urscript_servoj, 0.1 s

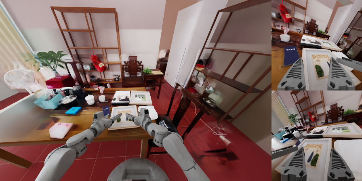R joints -66 -14 -23 -126 29 -38 -12, 520 49 74, 78 47 -41, 37 -88 -30, 117. L joints 85 19 -10 -132 -38 34 -3, 505 207 77, 87 -29 -41, -18 -94 29, 118. Base. Camera 45 25 632, 84 0 -54, 0 -100 0
servoj([-1.1500, -0.2433, -0.4069, -2.1943, 0.5076, -0.6703, -0.2035]) # right
rq_move(5) # right
servoj([1.4794, 0.3403, -0.1757, -2.3027, -0.6624, 0.5896, -0.0476]) # left
rq_move(4) # left
set_base([0.000, 0.000, 0.0000])

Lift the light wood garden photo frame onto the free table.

servoj([-1.1603, -0.2443, -0.3967, -2.2399, 0.5194, -0.7043, -0.2177]) # right
rq_move(1) # right
servoj([1.4957, 0.3403, -0.1977, -2.3432, -0.6810, 0.6157, -0.0382]) # left
rq_move(0) # left
